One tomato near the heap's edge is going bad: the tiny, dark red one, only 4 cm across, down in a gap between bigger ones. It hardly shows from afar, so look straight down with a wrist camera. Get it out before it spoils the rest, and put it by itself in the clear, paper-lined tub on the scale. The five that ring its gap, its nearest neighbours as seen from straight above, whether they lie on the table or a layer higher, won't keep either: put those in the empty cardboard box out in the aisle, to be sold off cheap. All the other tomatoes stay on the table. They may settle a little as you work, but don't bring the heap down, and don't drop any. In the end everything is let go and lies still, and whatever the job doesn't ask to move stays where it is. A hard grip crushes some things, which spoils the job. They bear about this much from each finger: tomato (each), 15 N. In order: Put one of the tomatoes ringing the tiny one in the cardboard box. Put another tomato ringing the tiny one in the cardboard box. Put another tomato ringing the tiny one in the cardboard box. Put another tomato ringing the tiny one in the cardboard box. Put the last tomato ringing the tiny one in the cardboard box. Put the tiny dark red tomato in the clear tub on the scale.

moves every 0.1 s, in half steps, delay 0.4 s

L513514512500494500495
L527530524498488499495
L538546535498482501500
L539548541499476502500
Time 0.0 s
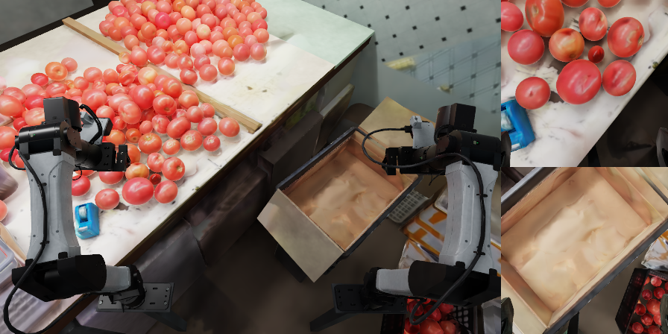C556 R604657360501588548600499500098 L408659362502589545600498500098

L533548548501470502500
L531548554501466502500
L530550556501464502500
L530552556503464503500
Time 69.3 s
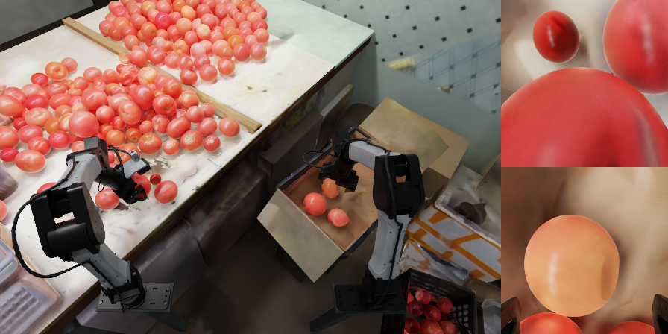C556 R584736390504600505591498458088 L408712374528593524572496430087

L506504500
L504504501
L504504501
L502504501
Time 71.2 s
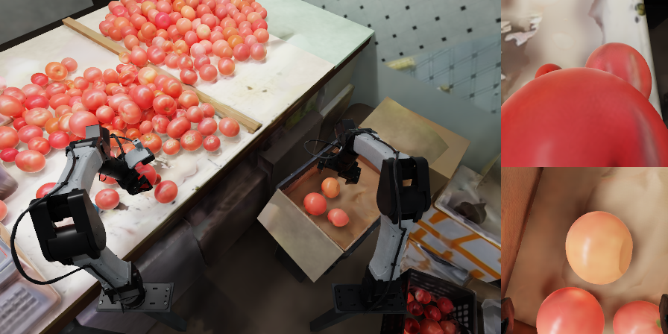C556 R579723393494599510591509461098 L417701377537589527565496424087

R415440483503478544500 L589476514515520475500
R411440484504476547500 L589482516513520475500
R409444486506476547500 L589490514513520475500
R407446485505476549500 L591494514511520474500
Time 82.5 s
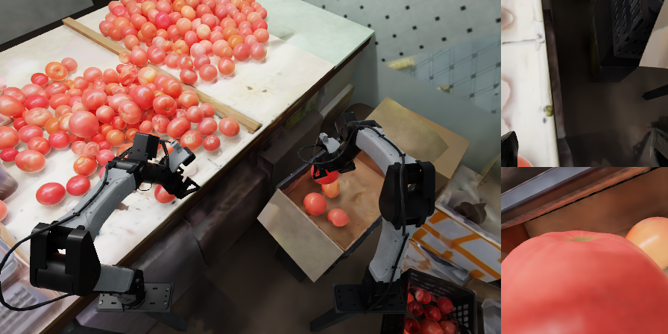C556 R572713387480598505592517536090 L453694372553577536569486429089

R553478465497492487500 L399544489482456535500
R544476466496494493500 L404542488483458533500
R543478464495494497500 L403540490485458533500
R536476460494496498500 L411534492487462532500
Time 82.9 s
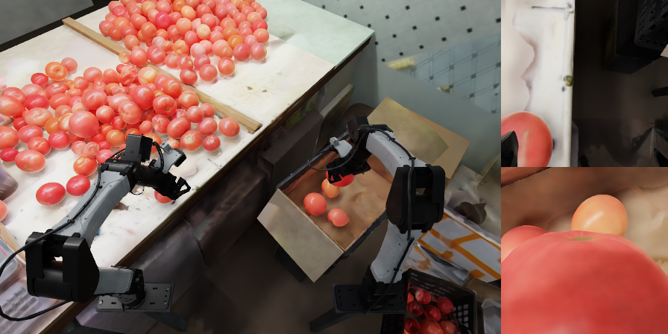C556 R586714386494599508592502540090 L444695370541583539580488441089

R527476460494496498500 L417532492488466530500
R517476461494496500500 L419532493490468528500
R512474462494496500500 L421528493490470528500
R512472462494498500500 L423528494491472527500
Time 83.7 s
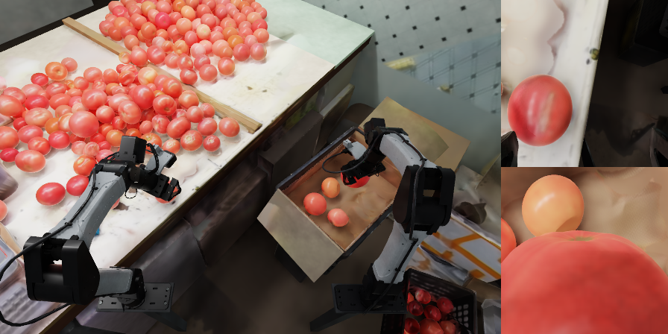C556 R597715386497599510591499541090 L437698368531588537588490453089

R500476463491498502500 L433526496493476527500
R496474462491498502500 L435526495493476525500
R492474462491498502500 L437526495493478525500
R492474462491498502500 L437526495493478525500
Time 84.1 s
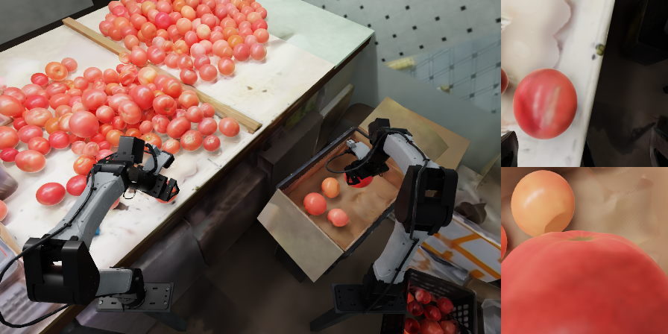C556 R600715386497599510591498542090 L435698368528588538589490455089

R492474462491500502500 L443524495494480523500
R491476464491500502500 L455522496495484519500
R492482467491500502500 L467514499496490515500
R493494473491500502500 L477508502498494514500
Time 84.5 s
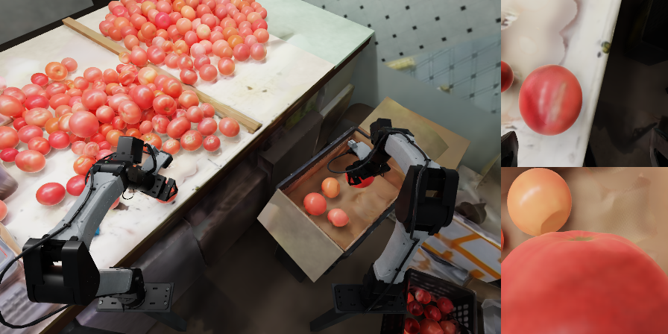C556 R601715386497599510591498542090 L433698368525589538591492458089

R495504482491500502500 L483506502499496510500
R497508489 L491504502498498506500
R497506495 L498502501
R498506499
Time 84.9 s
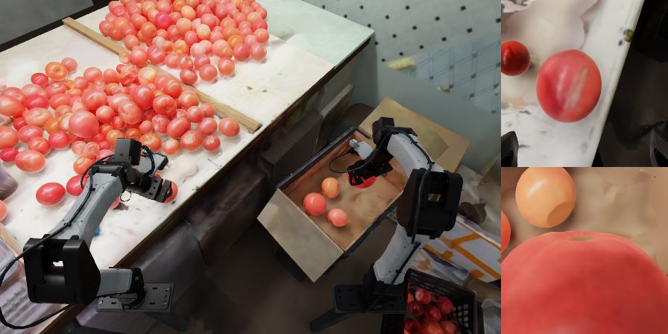C556 R600711383497600509591499542090 L428700367518591537593497464089

R499506502
R499506502
R499506502
R499506502 L501498502
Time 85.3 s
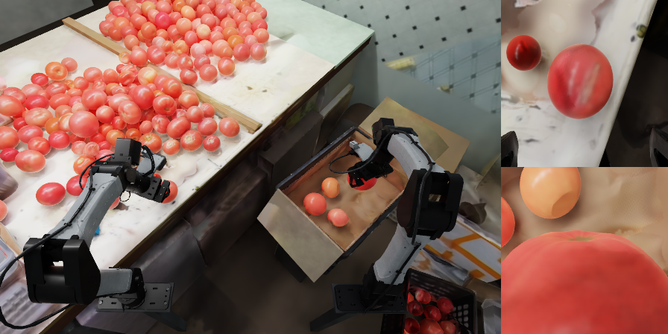C556 R600711381497600507591500542090 L427701367514592537594500465089

R500506500 L501496502
R498506499 L503496503
R498506501 L501496502
R499504502 L501496502
R499504502 L501496502
R499504502 L501496502
L501498502
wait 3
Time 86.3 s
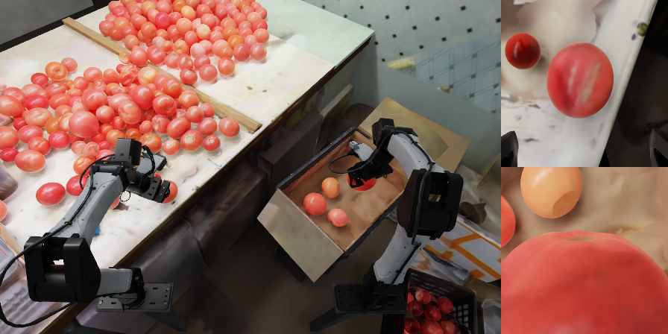C556 R600711381496600506591501542090 L427701367514592536594499465089

hold
R510520501 L502518509
R518540501 L505536518
R525562499 L509556527
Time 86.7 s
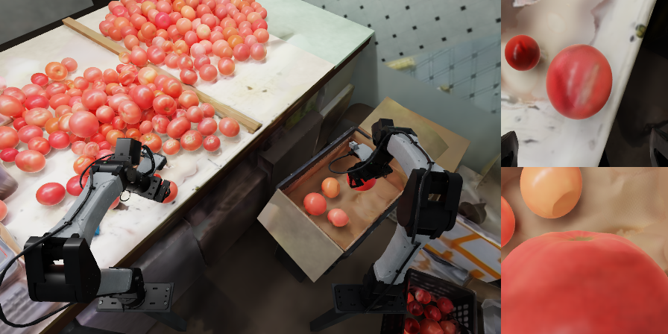C556 R600712381496600506591501542090 L427701367515592536594499465089

R533574501 L511570530
R532576504 L512572532
R526574511507498498500 L513568535506500502500
R517574513509496498500 L513558535508500500500
R511574513507496498500 L511550530508498500500
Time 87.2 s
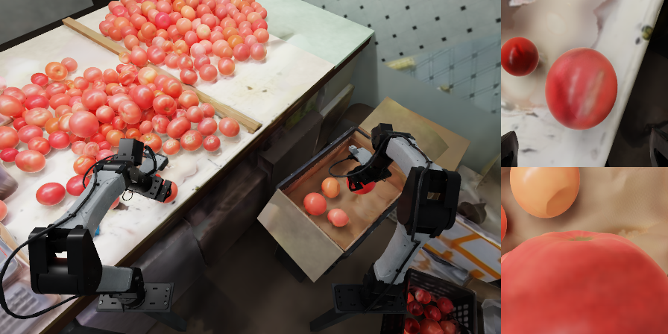C556 R602720380496600504591502541090 L427708370515593534594498465089

R508564515507498498500 L507542527508498502500
R507554514507498498500 L508538523508498502500
R507542512507498498500 L507538521506498502500
R506538510 L506538516
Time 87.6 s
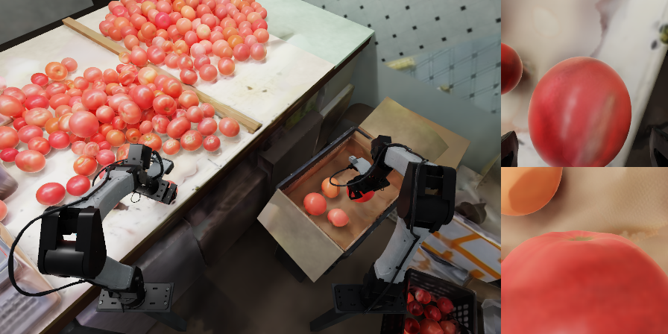C556 R605733379496600504591502542090 L429718373515593534593497464089

R507524506504498499514 L503528511503498503495
R505514503502500499509 L501518504503498503495
R504504501502500501505 L500510500503498503495
R505504495 L499510496501498504495
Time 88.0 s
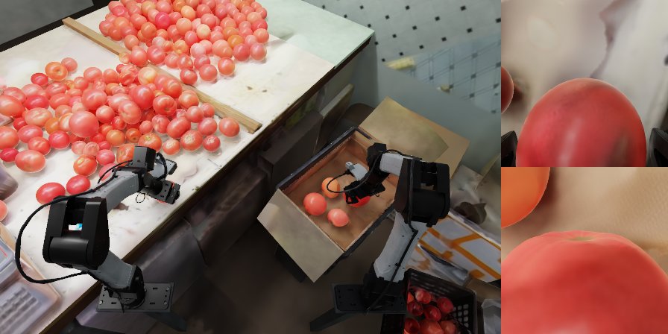C556 R605741380496600506591501542090 L430723377516592536593498464089

R504504493 L500512494499498504495
R505504491 L500512494499498504495
R505504491 L499510496499498504495
R503506490 L499506498499498502495
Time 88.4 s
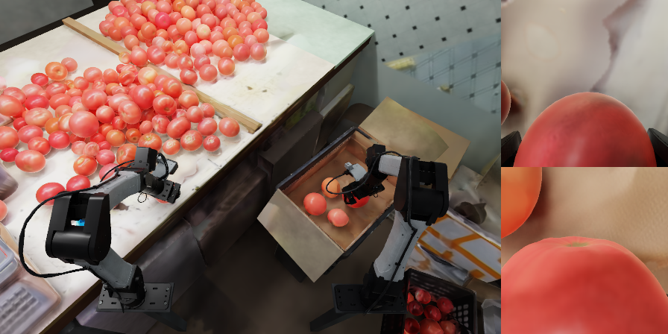C556 R605742382496600508591500542098 L430723378516592537593498464082

R505504491 L498502499499500502495
R503504490 L498502499500500500495
R504504493 L500502500500500500495
R503504495 L501502498500500500495
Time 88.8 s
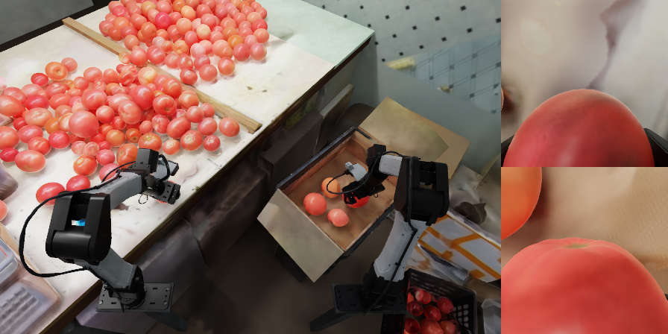C556 R605742382495600508591501542098 L431725377515592537594499465075

L501502498500500500495
L501502498500500500495
L501502498500500500508
R501484498 L501484498
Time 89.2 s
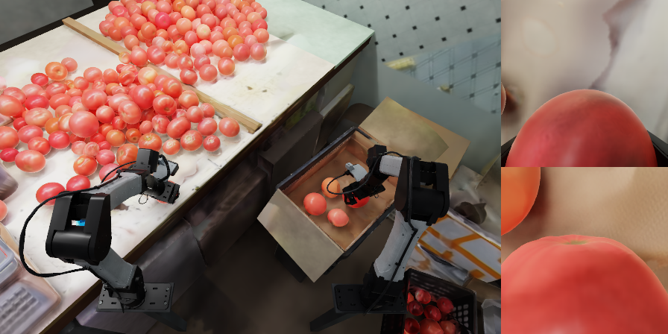C556 R606743382495600508591501542098 L430725377515592537594499465072

R501468498 L501466498
R498448499 L501446498
R498426506 L500426500
R500412515507500498500 L501414502
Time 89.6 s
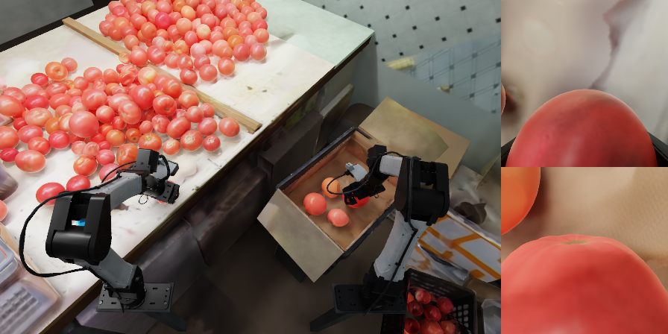C556 R606743381495600508591501542098 L430725377515592537594499465070

R502408517509500498500 L501404511507500498500
R499434512 L501422511509500498500
R496456507 L502444509507500498500
R497472505 L501460504507500498500
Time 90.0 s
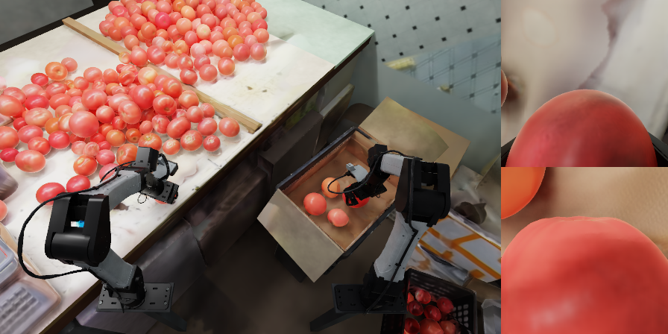C556 R606739379496600504591502542098 L430722376514593533594499465070

R498476508 L502464509507500498500
R499474512 L503462513509500498500
R498474514506500500500 L502460515511500499500
R498476514506500500500 L502462515511500499500
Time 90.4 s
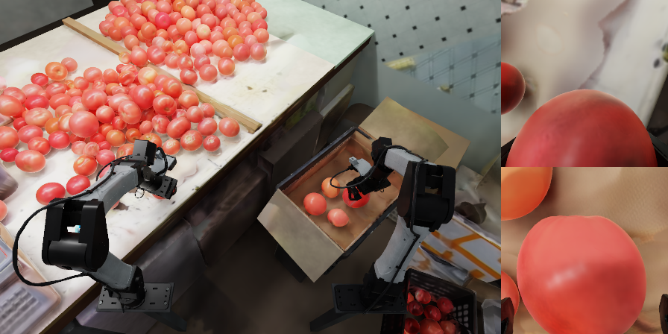C556 R606732380496600505591501542098 L430716376514594533594499465070

R499480512 L501472513509500498500
R498490506 L500486506
hold
L502504499
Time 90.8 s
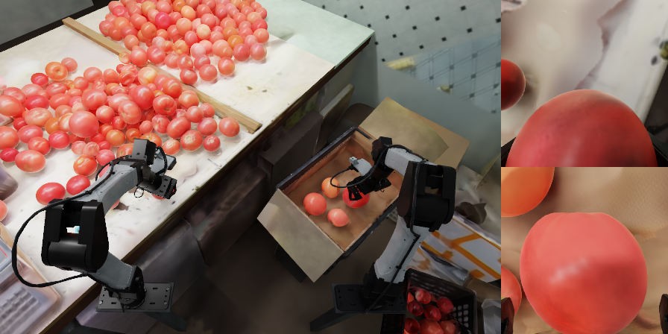C556 R606731381497600506591501542098 L430713377514593535594499465070

hold
hold
hold
hold
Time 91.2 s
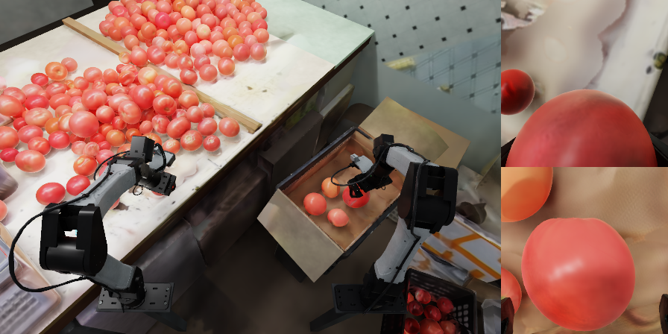C556 R606729381497600507591500542098 L430711377514592537594500465070

hold
R492478500499500504495 L517500505503508497500
R485454500498500506495 L531496506506516493500
R472430503497502512495 L547494511509524488500
R460416502495504517495 L558490516512530487500
R443418497491504525495 L564490517514534485500
R432426490486504529495 L568488518515536483500
R420438482482506537500 L567490520515536483500
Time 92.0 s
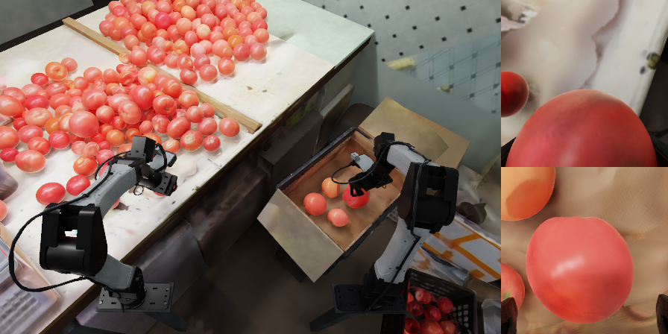C556 R606724382496600507591501541092 L433711377518591536592497462070

R413448483481506540500 L567490520515536483500
R405462483478508544500 L568488523517536484500
R400474485475508545500 L570484523517536482500
R395486488473508547500 L572482526519536482500
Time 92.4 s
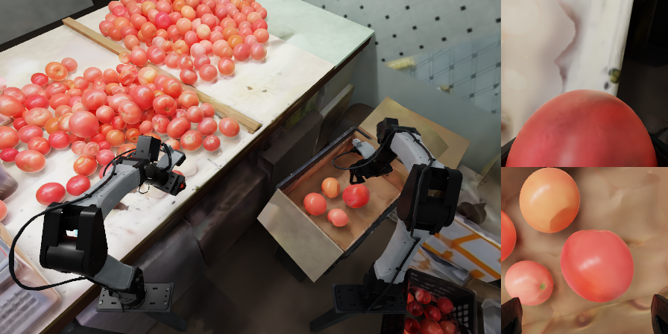C556 R600712385487599508591509540086 L441709378528588538586493450070

R393494490472508548500 L572482524519538482500
R392496492474510549500 L572482524520538480500
R391494495474510549500 L573482522518538480500
R392492500476510550500 L573482522518538480500
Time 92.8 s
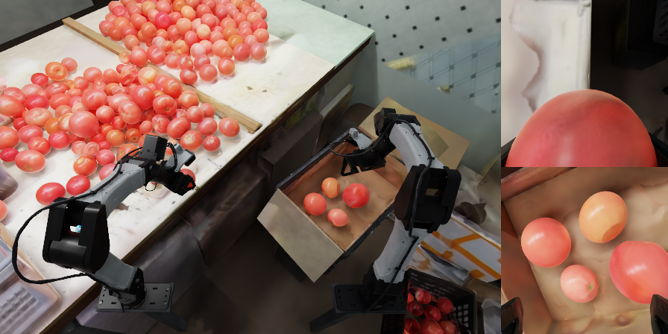C556 R586702385467594503588529536086 L451708380542583536576490436070

R391492504478510550500 L575480520520538480500
R391492504478510550500 L575480520520538479500
R392490508478510550500 L574480518520538479500
R394492511480510551500 L574478518518538478500
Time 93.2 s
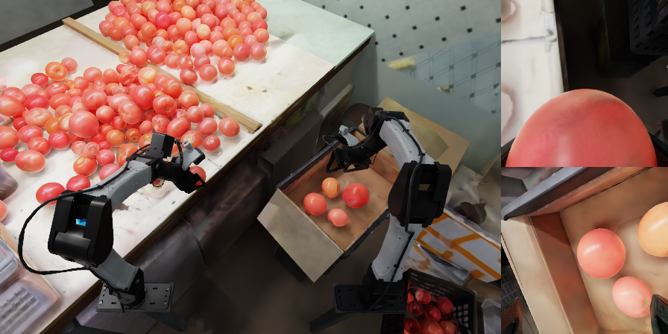C556 R572700385448586497581550530086 L461707382553578533564488424070

R395492513481510549500 L574478518518538478500
R395490513481510549500 L574478516520540479500
R395494511478510550500 L575478514520540479500
R395498511478510550500 L574480512518540478500
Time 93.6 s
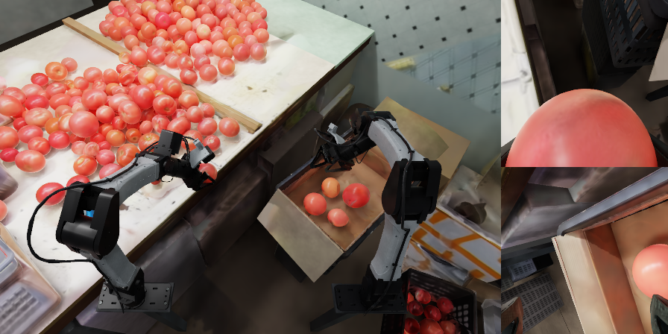C556 R557698385431572493570568521086 L470705384564572528551488415070

R397500512478510550500 L574478510518540478500
R399496514479510548500 L572478509519540476500
R400488518483510547500 L571480507517540476500
R429484518490506537500 L553484502513530481500
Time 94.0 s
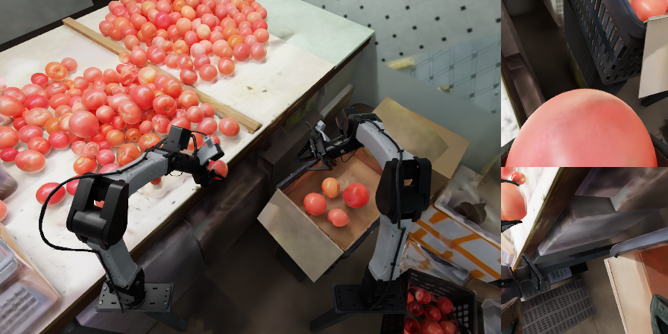C556 R544694386419558492557581515086 L479703387572566522538490408070

R437476518499504527500 L548486500513526483500
R443468518503502519500 L544486499510524484500
R445476512505500514500 L545486502510524484500
R451478503503498511500 L539488502510520486500
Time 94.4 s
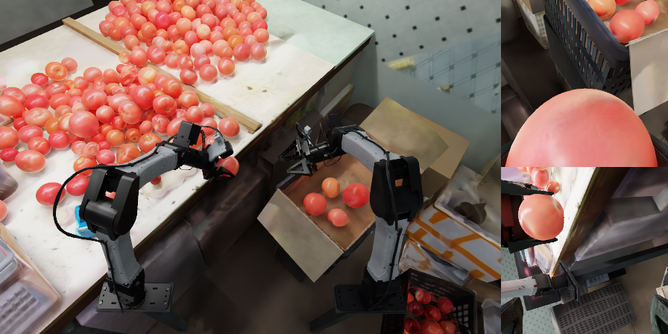C556 R529696387409541491541591501086 L488702389580559514522493403070

R460482504504498509500 L532492498507516489500
R470486504504498507500 L528492497505512491500
R472490503505498505500 L527494499505510491500
R472492503505498505500 L525496499502510492500
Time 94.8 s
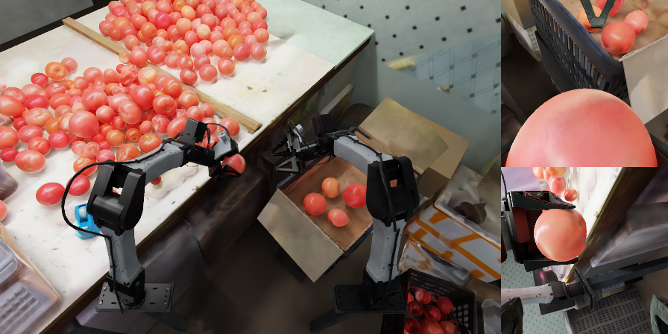C556 R520694389406535493535594499086 L494700390583554509514496401070

R474492505507498504500 L523498500502508492500
R474494505507498504500 L522496502502508492500
R475494508508498502500 L521496499502506492500
R479496509508500502500 L520496501502506492500
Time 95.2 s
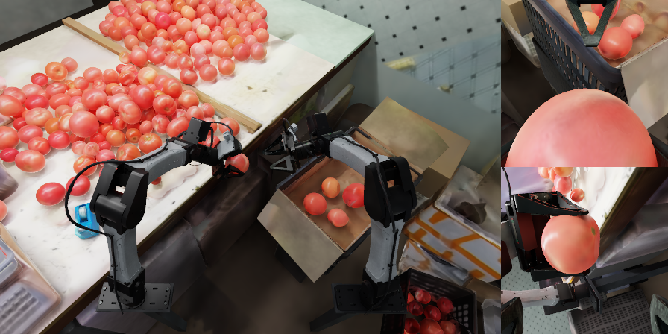C556 R516692389406533492533594498086 L496699389584554508511498401070

R485498510508500502500 L516498500500506494500
R489500511508500502500 L514500502500506494500
R491502510508500502500 L512500501500504494500
R491502510508500502500 L511502499500504494500
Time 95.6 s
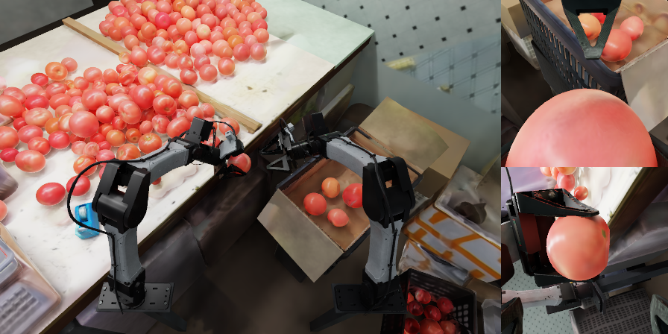C556 R514691388406532492533595498086 L498699390584553508510498401070

R491502510508500502500 L509502496500504494500
R492504506506500500500 L509502496500506494500
R495506505 L507502496499504496500
R497508503 L503502497
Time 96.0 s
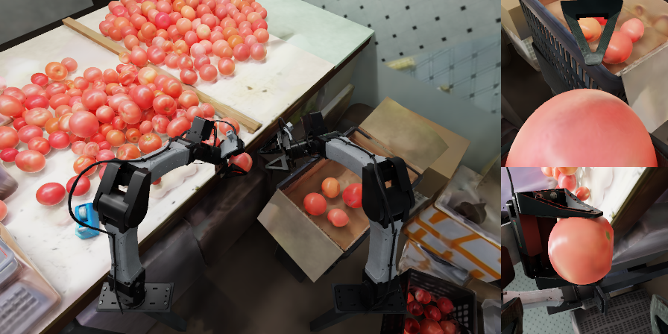C556 R513691389406532492532595498086 L499698390585553508510498401070

R499508504
R501506502
R501506502
R500504500
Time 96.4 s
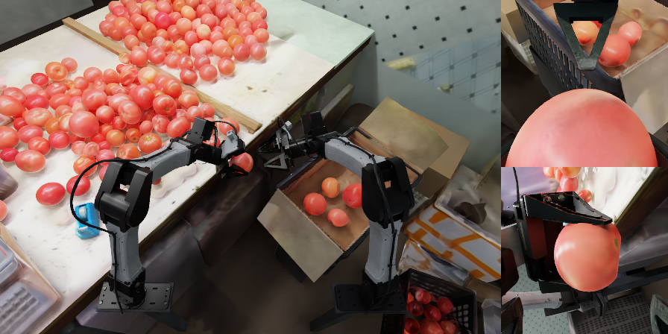C556 R512690389405532493532595501086 L500699390586551506509498400070

hold
hold
hold
R483506493
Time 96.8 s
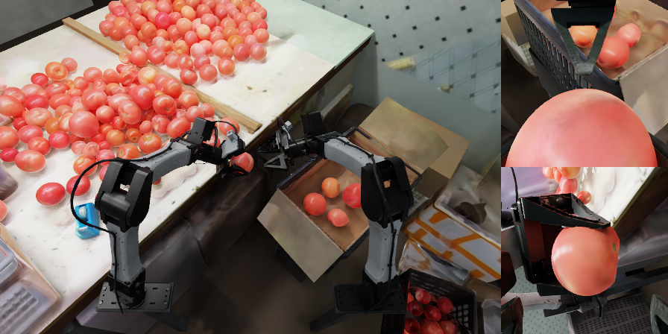C556 R512691390406532493532595501086 L500699390586550506508498400070

R466510489
R444516485
R436524483
R456526488494502500500
R464528494494504500500
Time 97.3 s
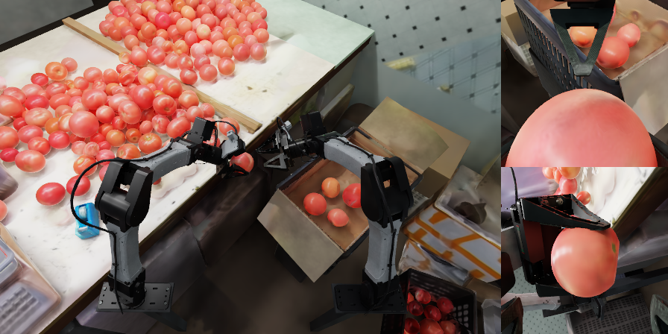C556 R510691390406532493532595503086 L500699390586550506508498400070

R469524500496506499500
R473522501496506499500
R472520497
R474520497
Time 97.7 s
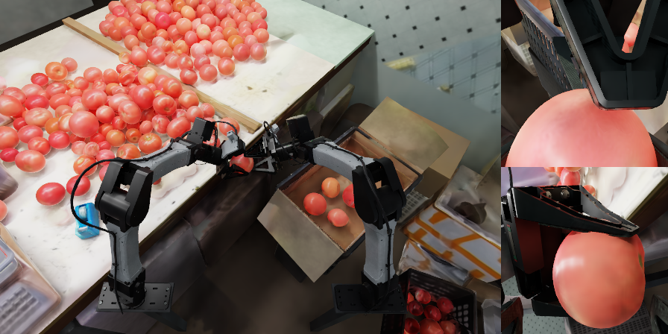C556 R501692387406532491532595504086 L500699390586550506508498400070

R478518498
R485516500
R485510500
R485508500
